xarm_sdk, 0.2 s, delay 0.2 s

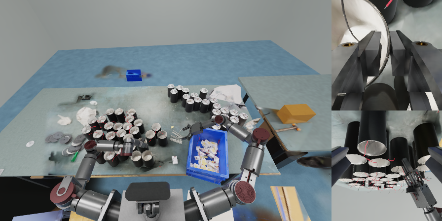R 492 -204 281, 11 68 -72, -98 19 2, 81. L 474 118 150, 37 -19 -91, -48 -88 -1, 9. Camera -110 -69 1282, 66 0 -75, -2 -100 -2
right.set_servo_cartesian([492.4, -203.6, 280.9, 178.2, 43.6, -102.0])
right.set_gripper_position(833)
left.set_servo_cartesian([473.7, 118.4, 150.1, -179.5, -24.9, -28.8])
left.set_gripper_position(95)

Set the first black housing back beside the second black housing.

right.set_servo_cartesian([490.7, -202.5, 280.6, 178.2, 43.6, -101.8])
right.set_gripper_position(850)
left.set_servo_cartesian([473.9, 120.9, 138.2, -179.7, -24.6, -28.9])
left.set_gripper_position(307)
